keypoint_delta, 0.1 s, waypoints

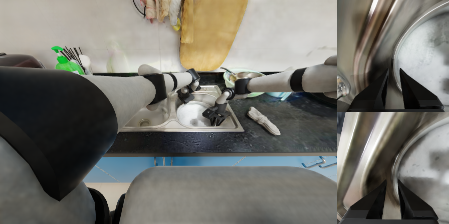R 255 478 361, -6 94 -35, -56 26 79, 27. L 105 473 554, 5 95 32, 56 24 -80, 26. Base. Camera 426, 0 72 70, 100 1 0

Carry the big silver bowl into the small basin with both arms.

R503475510500500496495501503 L497473489505500497501498505 B500500500
